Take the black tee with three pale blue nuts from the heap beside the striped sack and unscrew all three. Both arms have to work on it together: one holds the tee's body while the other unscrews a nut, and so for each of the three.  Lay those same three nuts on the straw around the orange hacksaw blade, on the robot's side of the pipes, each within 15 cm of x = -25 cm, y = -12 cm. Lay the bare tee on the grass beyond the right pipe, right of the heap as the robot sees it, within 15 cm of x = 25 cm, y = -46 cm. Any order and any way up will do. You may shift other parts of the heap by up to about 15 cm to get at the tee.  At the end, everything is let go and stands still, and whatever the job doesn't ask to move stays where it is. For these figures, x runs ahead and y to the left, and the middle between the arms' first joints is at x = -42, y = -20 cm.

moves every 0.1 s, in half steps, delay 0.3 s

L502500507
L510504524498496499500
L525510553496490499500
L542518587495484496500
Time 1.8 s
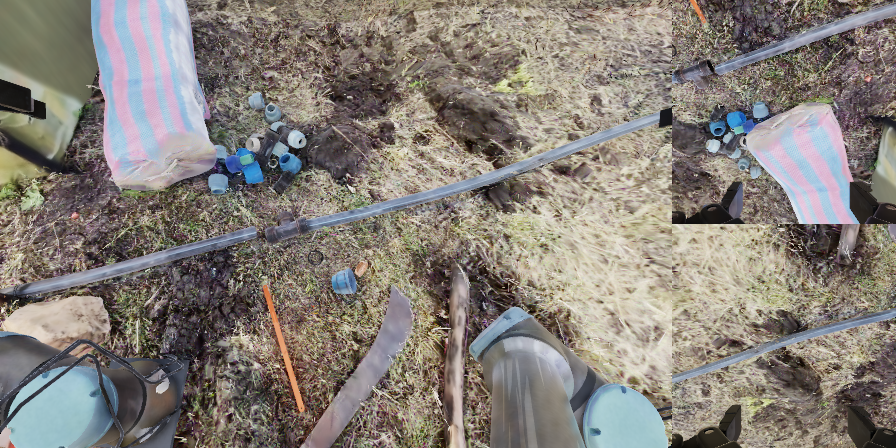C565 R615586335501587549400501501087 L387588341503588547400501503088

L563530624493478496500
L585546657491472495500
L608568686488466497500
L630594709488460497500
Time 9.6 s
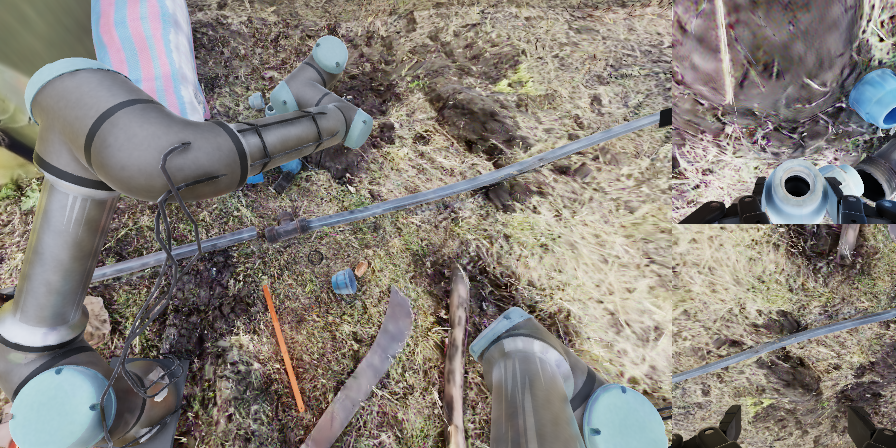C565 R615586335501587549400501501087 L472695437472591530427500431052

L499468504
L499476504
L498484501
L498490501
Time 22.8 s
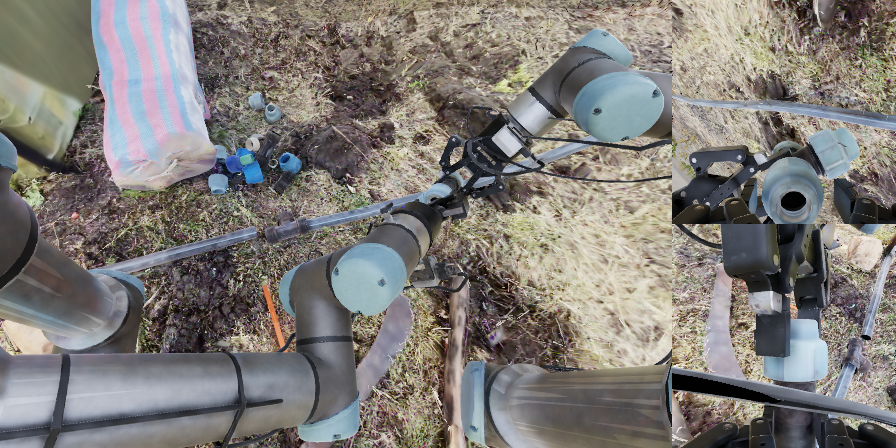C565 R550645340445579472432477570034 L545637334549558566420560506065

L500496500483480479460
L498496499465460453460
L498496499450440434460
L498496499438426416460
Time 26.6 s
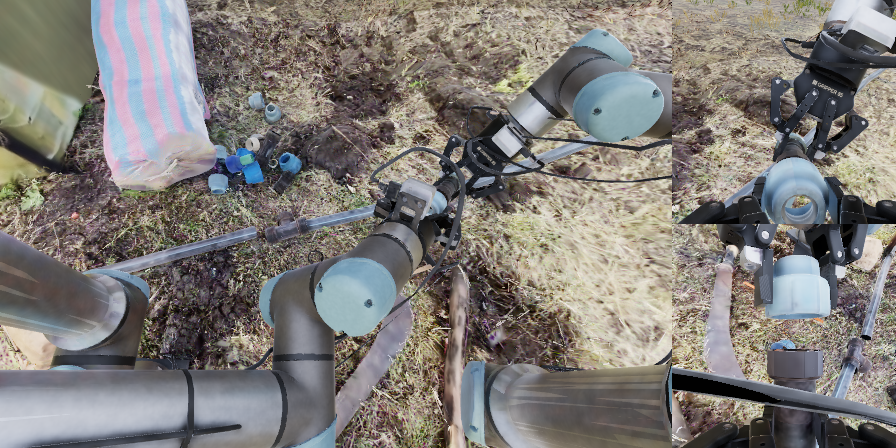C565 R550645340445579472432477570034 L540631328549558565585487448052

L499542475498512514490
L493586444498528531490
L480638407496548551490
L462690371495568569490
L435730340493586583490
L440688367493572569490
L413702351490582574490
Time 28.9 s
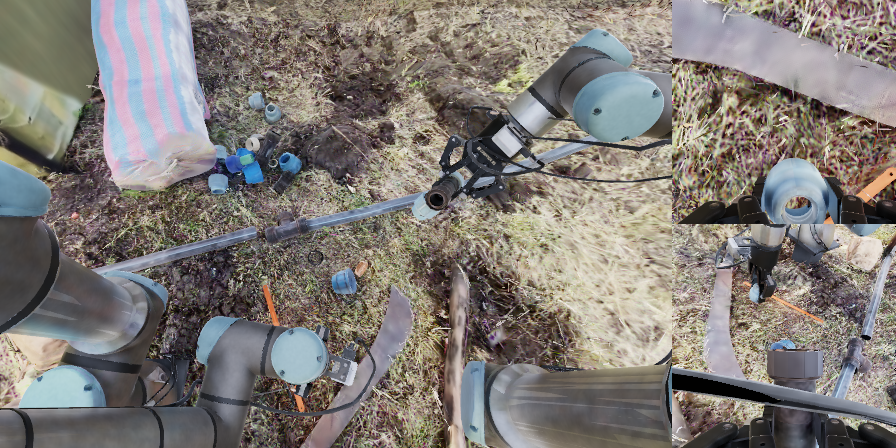C565 R550645340445579472432477570034 L485707265501600501467501406052

hold
hold
hold
hold
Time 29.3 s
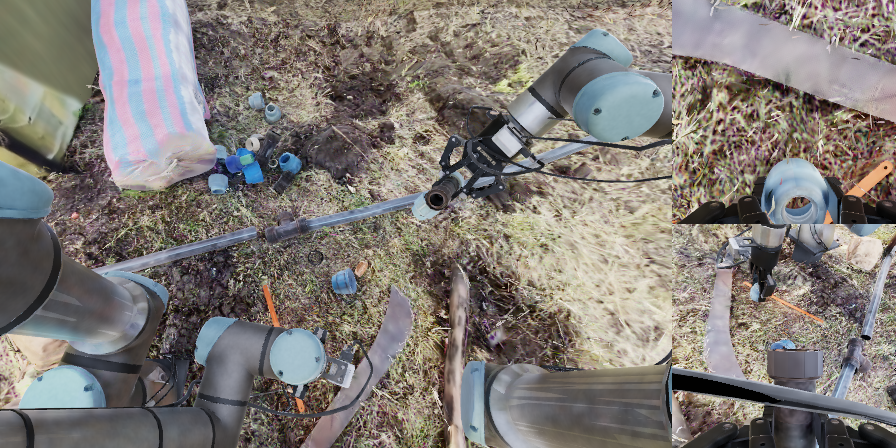C565 R550645340445579472432477570034 L484707264500600500466500406052

hold
R500500500523466513490 L501508502
R500500500549430524490 L501516502
R500500500573396537490 L501524502
R500500500588374543490 L501528502
R500500500597362548490 L499524502502500501514
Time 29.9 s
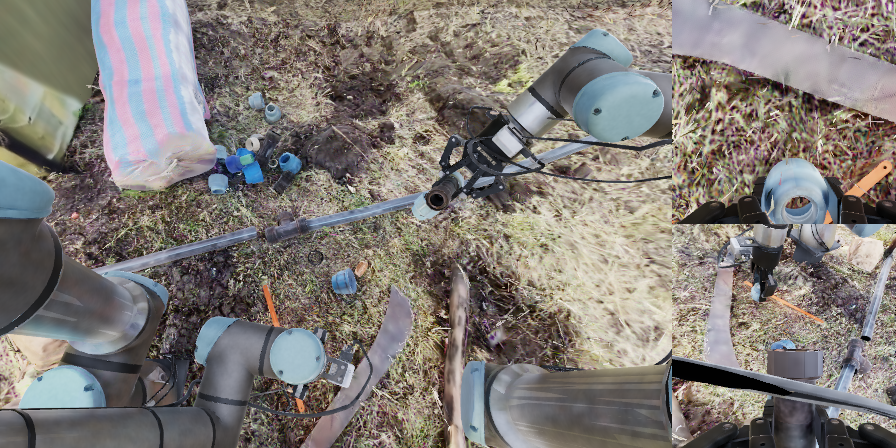C565 R549645340445579472430475567034 L484708264500600500466500406052

R501500498600356549490 L500518500502500501512
R499500498602352552490 L500512500502500501512
R499500498604348552490 L500506500500500500512
R499500498608346553490 L500496500500502500512
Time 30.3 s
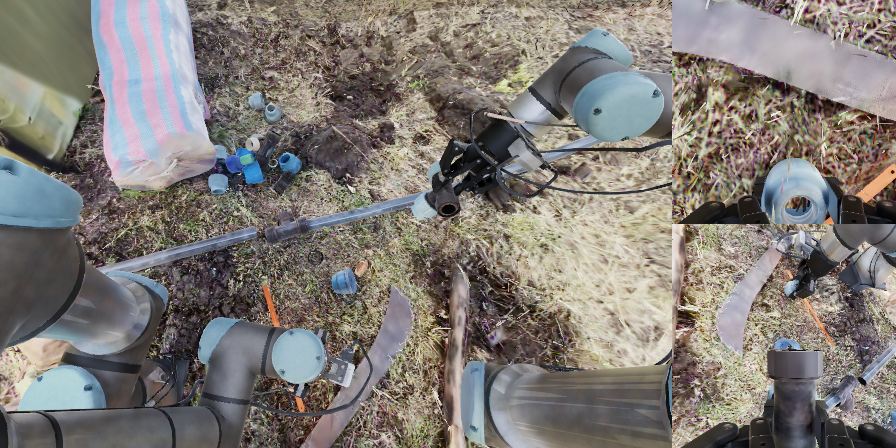C565 R550645340445579473416448516034 L484711265500600500466500406052

R499500498610342554490 L500488500
R499500498588374543490 L500488500
R499502498578386539490 L500482500500510500500
R500502500569400534490 L502480499500518500500
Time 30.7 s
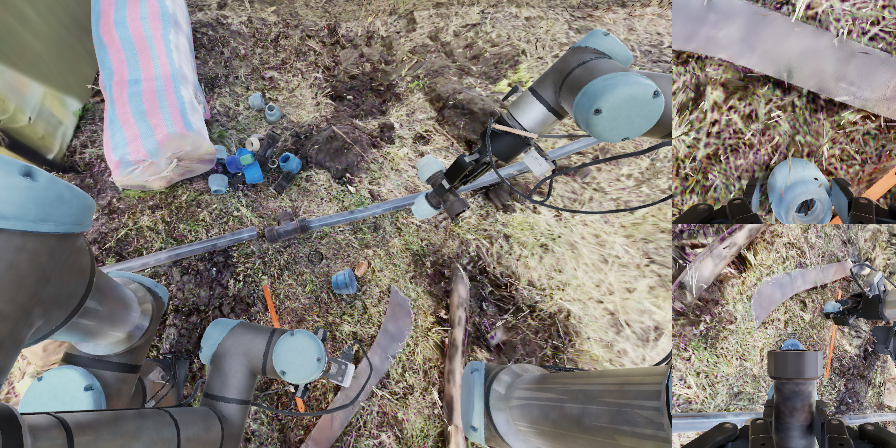C565 R550645340445579473433439458034 L484712265500600500466500406064

R500500500560412529490 L502478499500524500500
R501500498553422527490 L502478499500526500500
R501500498540442520490 L502482499500522500500
R501500498534448518490 L502484499500522500507
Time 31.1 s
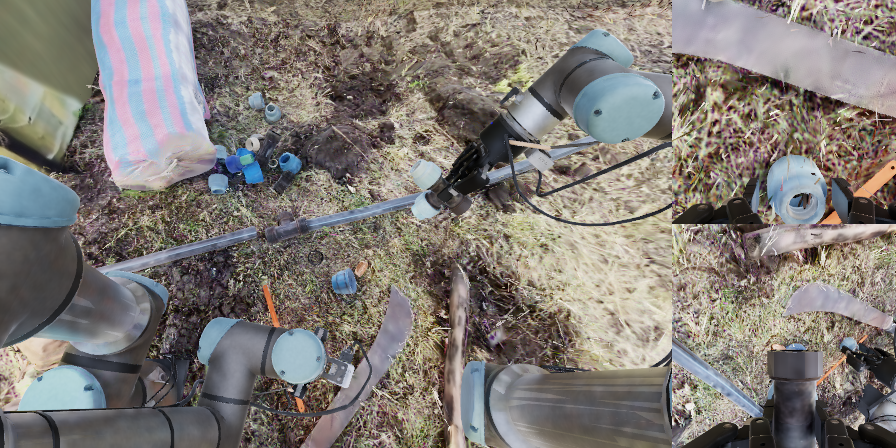C565 R549645340445579473481457412034 L484710265499600500463500407064

R501500498532454517490 L502484499500520500507
R501500498531454515490 L502484499500520500507
R500500500531456515490 L502484499501520498507
R501500498529458514490 L502484499501520498500
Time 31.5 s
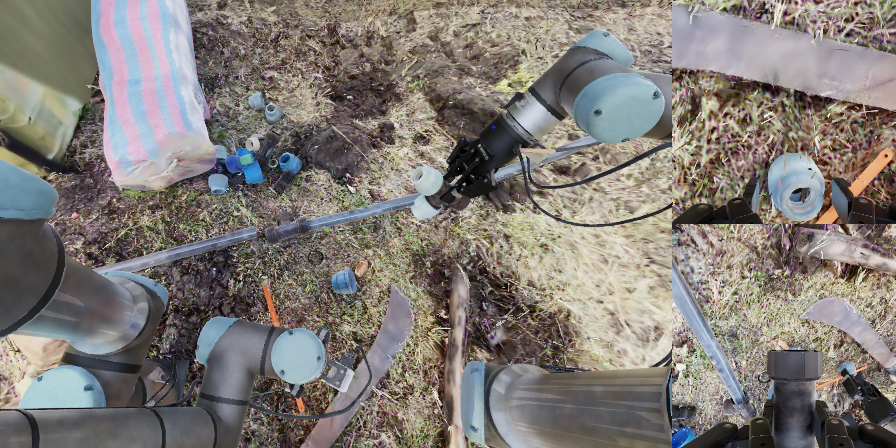C565 R549645340445579473508472404034 L484708265499600500455500411064

R501500498527462514490 L502486499501518498500
R501500498523464513490 L500488500500516500500
R501500498520470510490 L500490500500514500500
R500500500520472510490 L500490500500514500500
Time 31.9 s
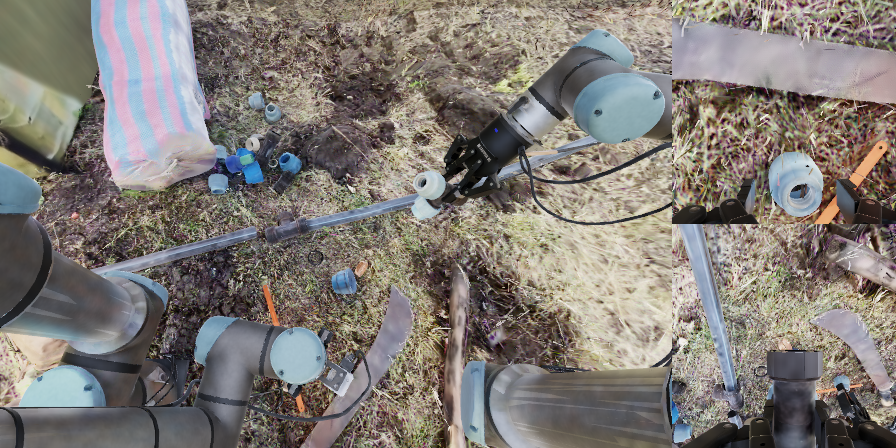C565 R549645340445579473529488405034 L484706265500600500447500415071

R500500500520472510490 L502490501500514500500
R500502500520470510490 L502490499500514500500
R500502500522468510490 L502490499500514500500
R500500500522468510490 L502490499500514500500
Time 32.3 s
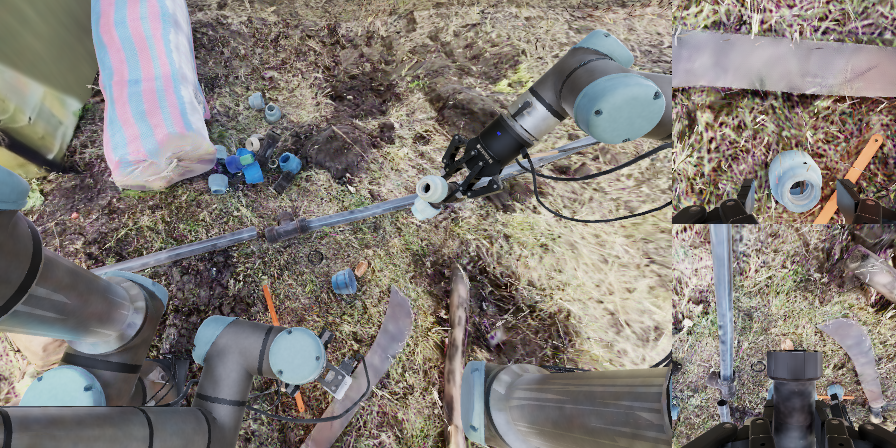C565 R549645340445579473542498409034 L484705265500600500442500419071

R501500498522468510490 L502490499500514500500
R501500498522468510490 L502490499500516500500
R501502498521466512490 L502490499500516500500
R501500498521466512490 L502490499501516498500
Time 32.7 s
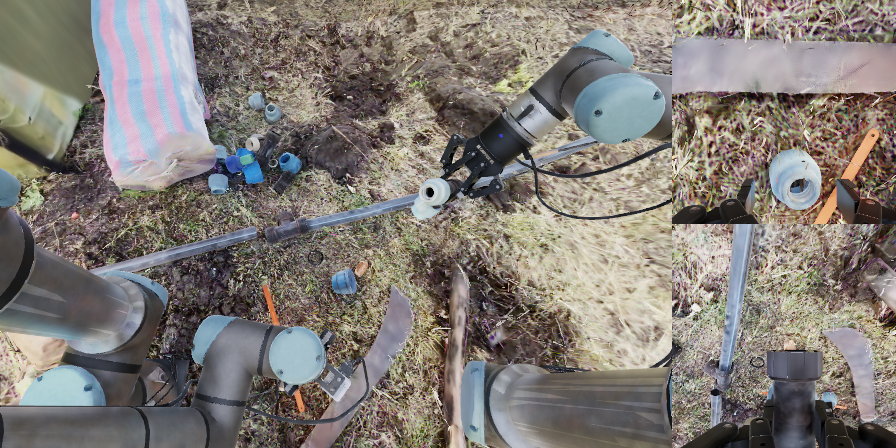C565 R549645340445579473552507415034 L484704265499600500438500422071

R501500498518474509490 L502492499501512498500
R500500500511482505490 L502494499501508498500
R500500500507490504490 L500496500
hold
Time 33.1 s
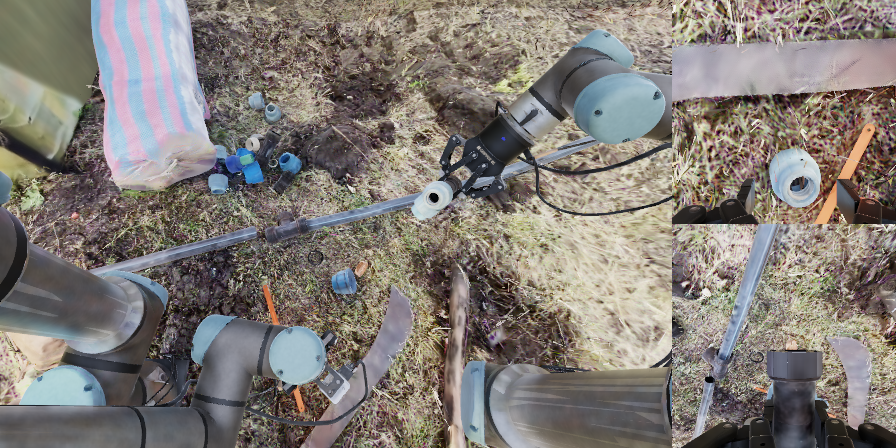C565 R549645340445579473564518425034 L484703265499600500432500426071

hold
hold
hold
hold
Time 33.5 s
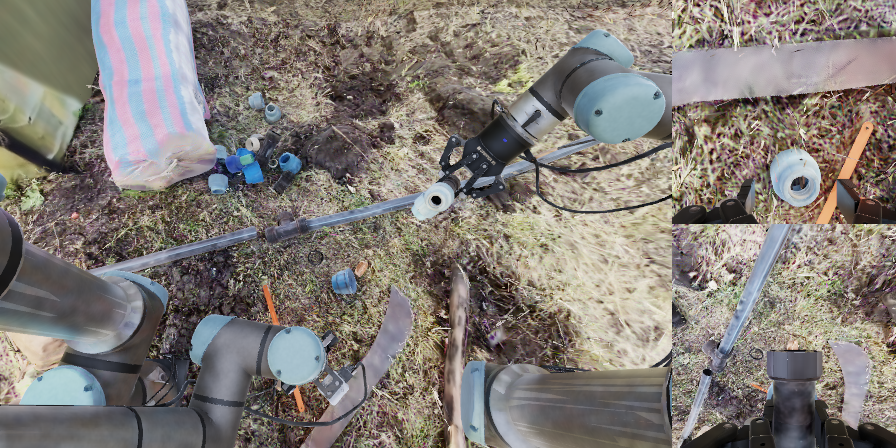C565 R549645340445579473567522430034 L484703265500600501430500428071

L514494508501500496500
L554476530508502486500
L611446564520504472500
L674404607536504454500
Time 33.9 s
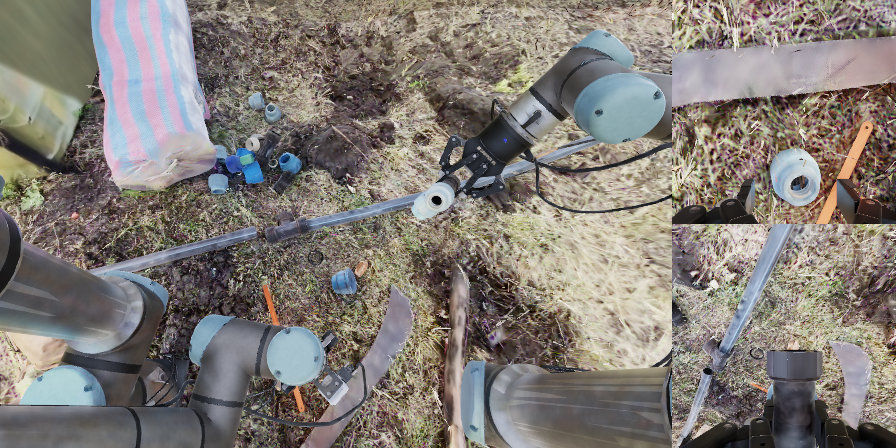C565 R549645340445579473568523430034 L484702265500600501430501429071

L721354652550504441500
L683372631543502450500
L696328661553498444500
L638366622539496459500
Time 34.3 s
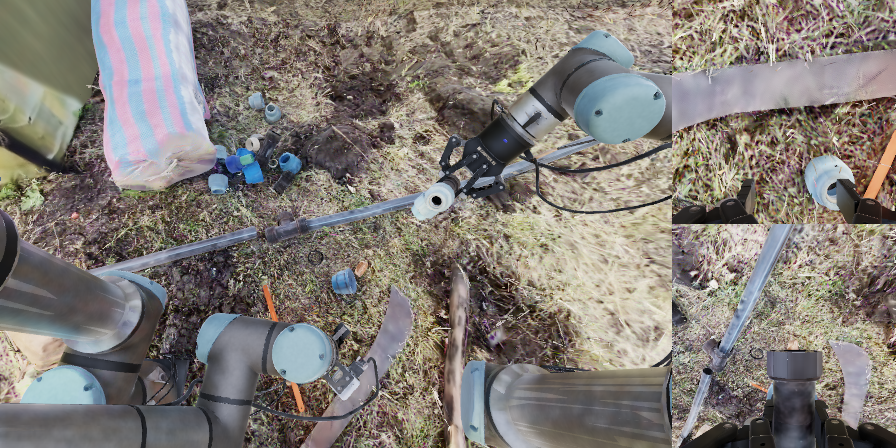C565 R549645340445579473568523430034 L492699269507600506429509430071

L650320654549492451500
L608358620537492465500
L615310651549486458500
L582352616538488469500
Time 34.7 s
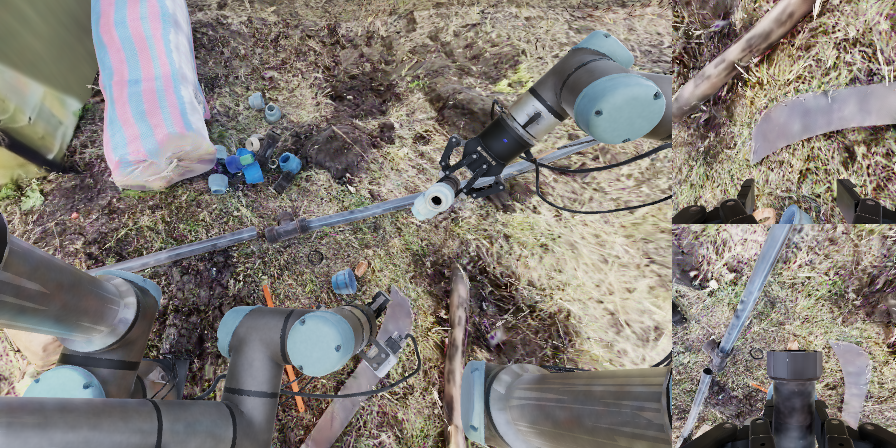C565 R549645340445579473568523430034 L518680288531591527435541436071

L581312641546484463500
L568294650548480464500
L551330622538482469500
L536334616537480473500
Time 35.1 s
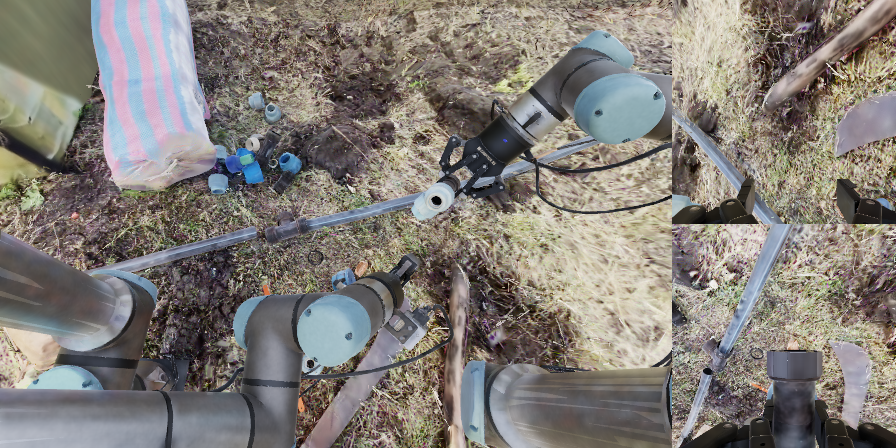C565 R549645340445579473568523430034 L530662302543580542445560442071

L523370589529484479500
L513408564519488485500
L507442541511492491500
L504468524506496493500
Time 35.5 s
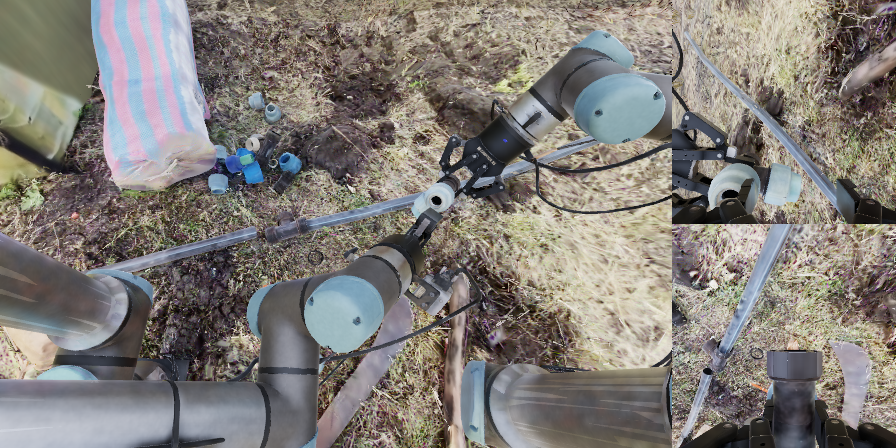C565 R549645340445579473568523430034 L538639319549564560459577451071

L501484513
L500490506
L501494504
L499498502
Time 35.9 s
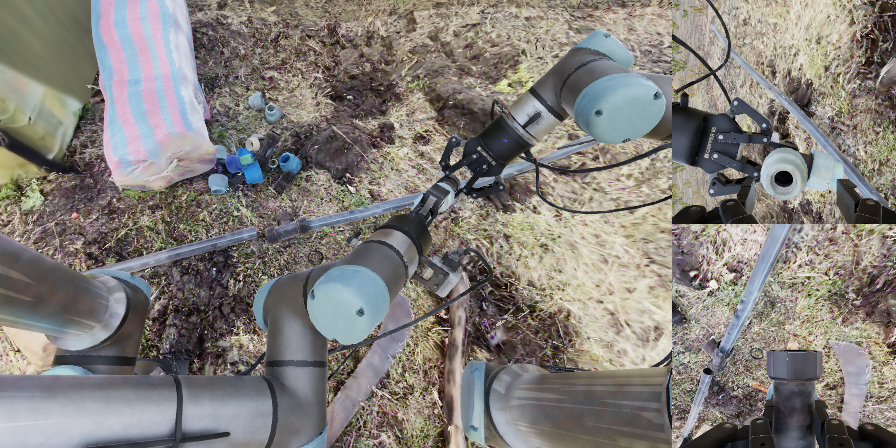C565 R549645340445579473568523430034 L540630325550557565465582455071

L499498502
hold
hold
hold
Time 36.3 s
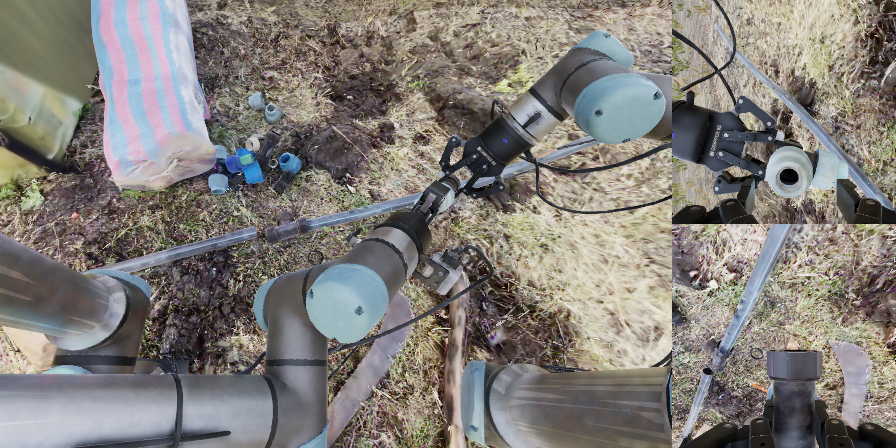C565 R549645340445579473568523430034 L540629326550556566465583455071

L505504504499500502500
L508508508499498504500
L514512516
L519520522496498507500
L522524527496498505495
L525526530496498505495
L525528530496498505494
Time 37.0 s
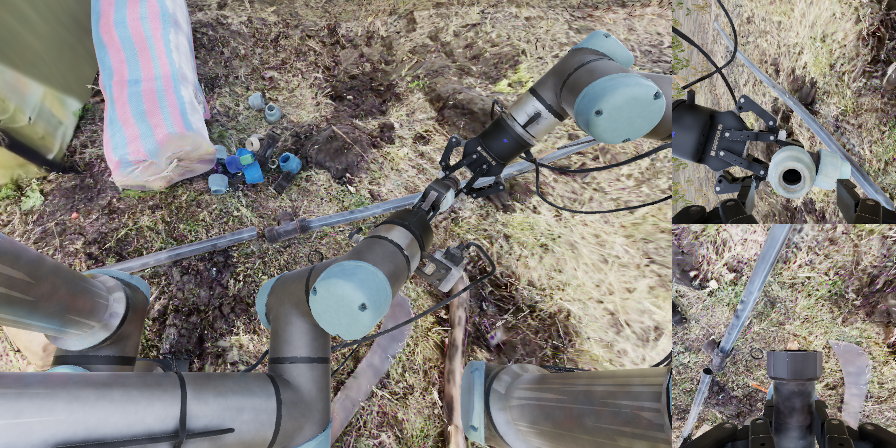C565 R549645340445579473568523430034 L540630327549557566465582455071

L523528529
L523530529498500501494
L521530529
L520526524
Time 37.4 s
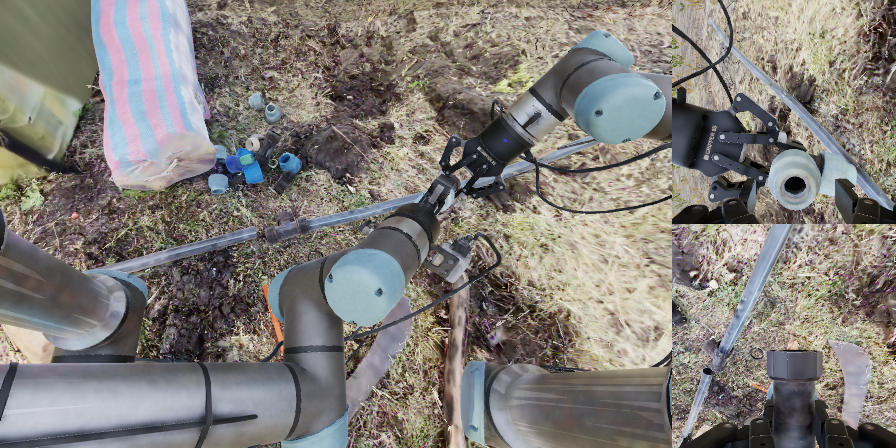C565 R549645340445579473568523430034 L543632330548559566464581454067

L517524521
L513518514499500502460
L507510506499500502460
L503506503492490492460
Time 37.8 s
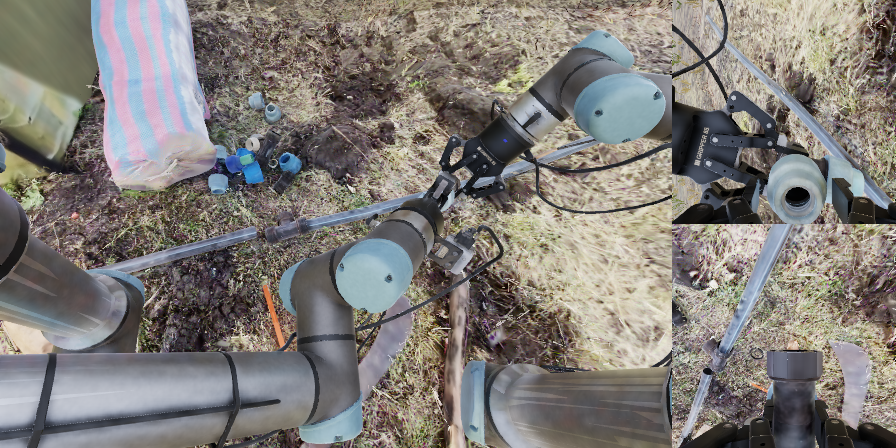C565 R549645340445579473568523430034 L546635334547559565464581453063

L501504498485480481460
L499502498467458455460
L499502498452440435460
L499502498440424417460
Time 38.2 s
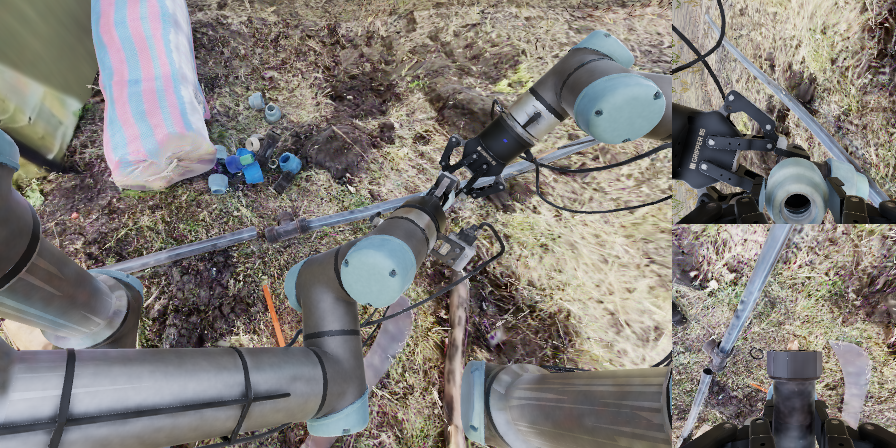C565 R549645340445579473568523430034 L547636335547559565465580452054

L499502498433414406460
L499502498428408401490
L499502498425406398490
L499502498423406395490
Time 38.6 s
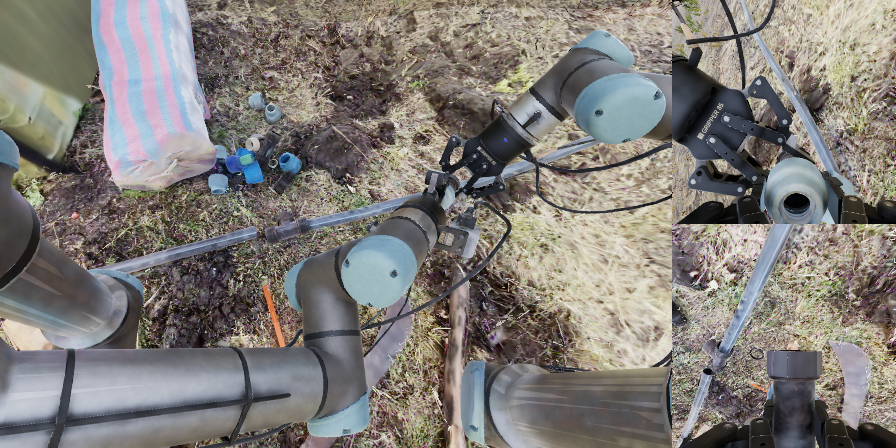C565 R549645340445579473568523430034 L546636335547559565497575434053

L499502498423404395490
L497500495434418411490
L498500493444430424490
L496498493455444438490
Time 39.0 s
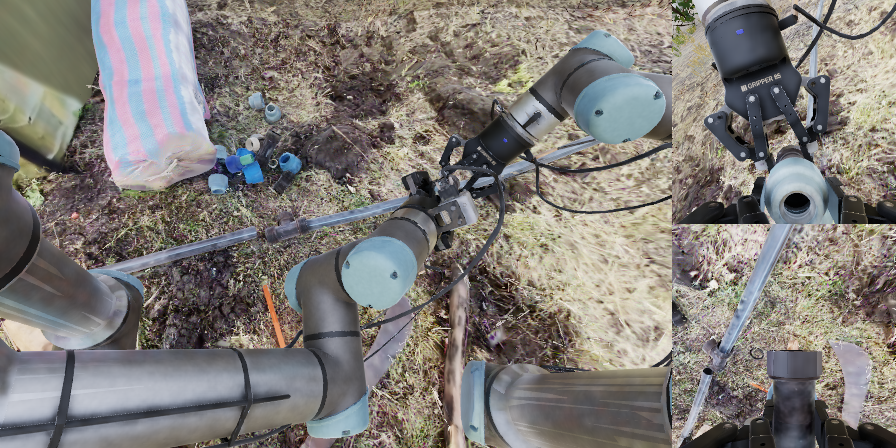C565 R549645340445579473568523430034 L546636335547559565545548424053

L496496491461452447490
L496496491464456450490
L496496491465458453490
L498498493455444438490
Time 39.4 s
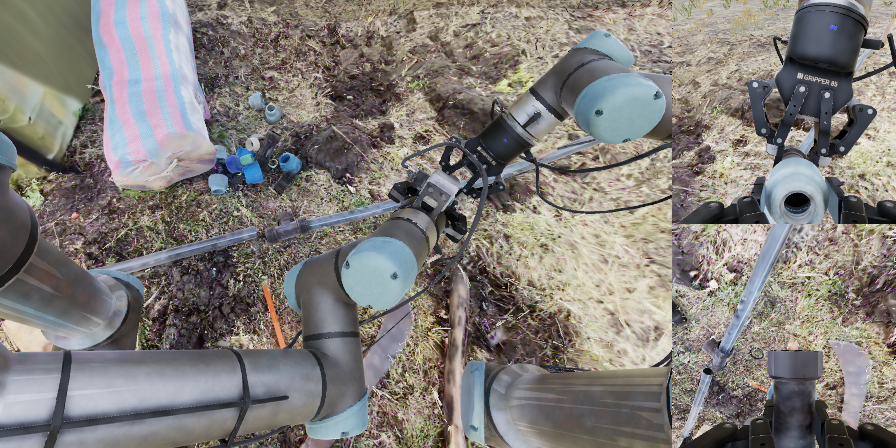C565 R549645340445579473568523430034 L546636335547559565580502441053

L498498493443430424490
L496496491444430424490
L493494488449436432490
L489486480461452447490
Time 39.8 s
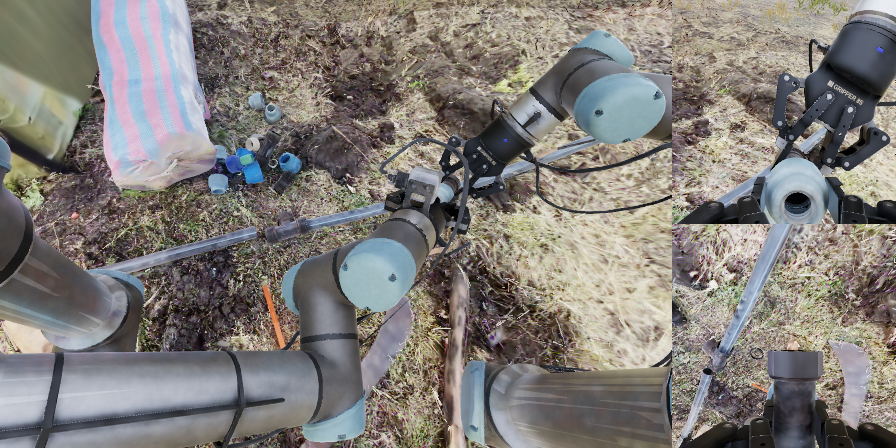C565 R549645340445579473568523430034 L545635334547559565588475459053

L484482475473466463490
L488484478484480477490
L484482475491488487490
L483480472496494493490
